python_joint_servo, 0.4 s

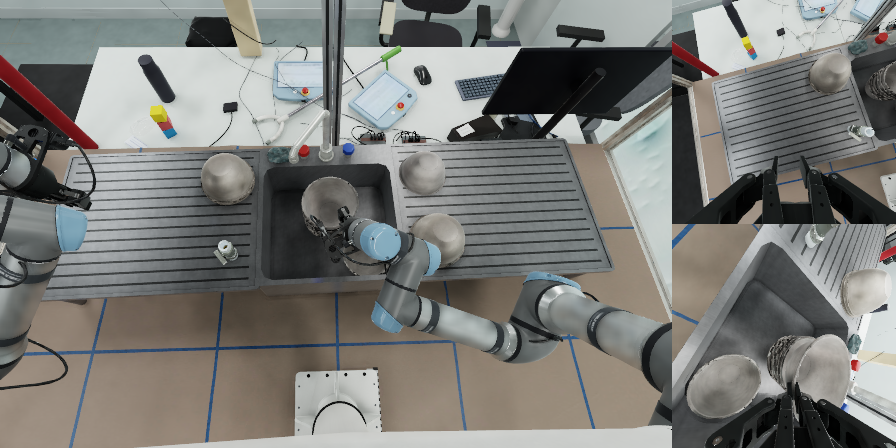R joints 33 -45 105 -87 90 -49, 531 -26 267, 48 21 -85, 76 39 52, 8. L joints -93 -113 -122 -42 -136 11, 513 599 482, 11 2 -99, -24 -97 -5, 35. Camera 164 29 1186, 37 -3 -93, -3 -100 2
right.servo_j([0.582, -0.792, 1.837, -1.521, 1.573, -0.849])
right.gripper.move(0.008)
left.servo_j([-1.631, -1.967, -2.130, -0.737, -2.365, 0.191])
left.gripper.move(0.035)

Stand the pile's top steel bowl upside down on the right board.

right.servo_j([0.581, -0.775, 2.142, -1.925, 1.604, -0.864])
right.gripper.move(0.000)
left.gripper.move(0.036)
